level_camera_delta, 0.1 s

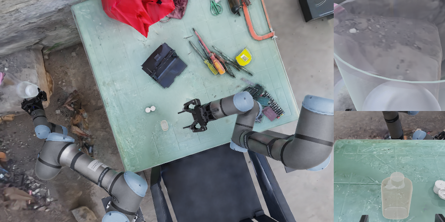R 31 1572 -61, -77 58 -26, -32 0 95, 64. L -839 2100 83, -41 53 74, 88 0 48, 88. Camera 1694, -2 100 -1, 100 2 0

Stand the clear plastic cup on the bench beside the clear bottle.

R500500500500500500499 L499502504500500500499
